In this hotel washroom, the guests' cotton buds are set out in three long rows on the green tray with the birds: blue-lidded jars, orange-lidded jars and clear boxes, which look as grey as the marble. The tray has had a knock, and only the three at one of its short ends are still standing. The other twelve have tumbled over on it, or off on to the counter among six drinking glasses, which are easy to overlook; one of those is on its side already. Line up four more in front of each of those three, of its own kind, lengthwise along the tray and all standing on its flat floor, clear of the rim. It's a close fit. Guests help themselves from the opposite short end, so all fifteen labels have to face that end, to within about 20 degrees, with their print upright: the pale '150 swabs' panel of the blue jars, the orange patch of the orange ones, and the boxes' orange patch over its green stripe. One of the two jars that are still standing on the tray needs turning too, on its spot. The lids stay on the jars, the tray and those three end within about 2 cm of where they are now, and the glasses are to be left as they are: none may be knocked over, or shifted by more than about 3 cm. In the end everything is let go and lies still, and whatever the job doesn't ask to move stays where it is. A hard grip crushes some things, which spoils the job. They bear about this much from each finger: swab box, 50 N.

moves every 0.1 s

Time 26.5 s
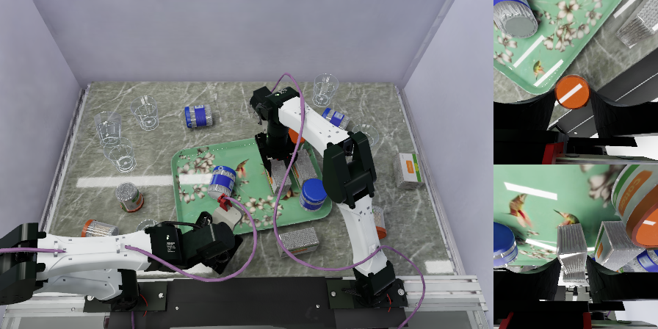C559 R523724383501600496597500525048 L484721325539577550579499439067

R500501508504501501490
R500501508504501501490
R500501508504501501490
R500501508504501501490
R500501507504501501490
R500501507504501501490
R500498509503502498490
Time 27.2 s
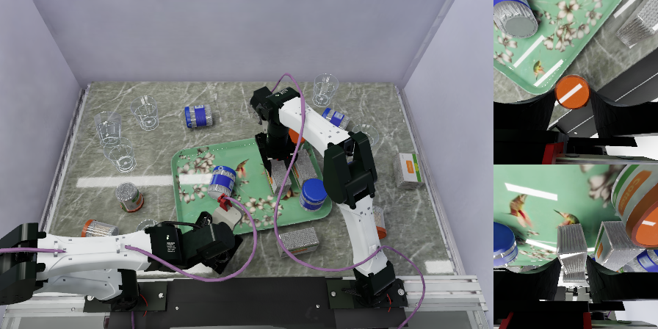C559 R523724383501600496597500525048 L484721325539577550579499439067

R500494510502504495490
R500494513502505494490
R501494511501505493490
R505499502499504493490
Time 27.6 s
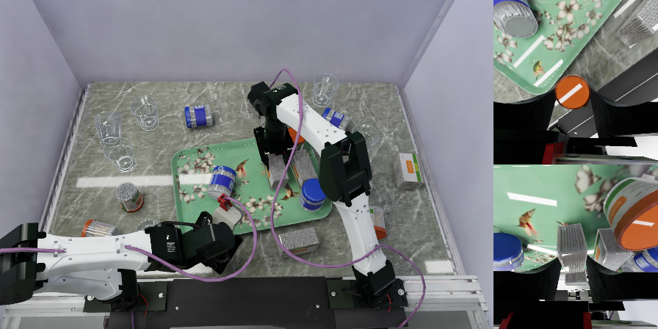C559 R522723388503600501598497521048 L484721325539577550579499439067

R506502496498502494490
R506501494497501496490
R505501495497501497490
R505501494497501497490
